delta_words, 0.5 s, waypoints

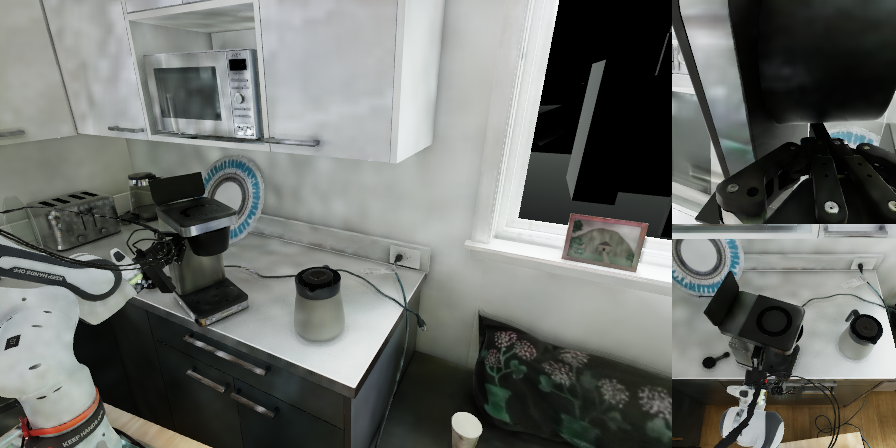R -463 424 1005, 55 -35 76, 21 94 28, 0. Camera 693, -1 37 93, 100 1 0

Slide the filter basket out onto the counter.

R right 2 near 5 tipnear 1 cw 2 open 1
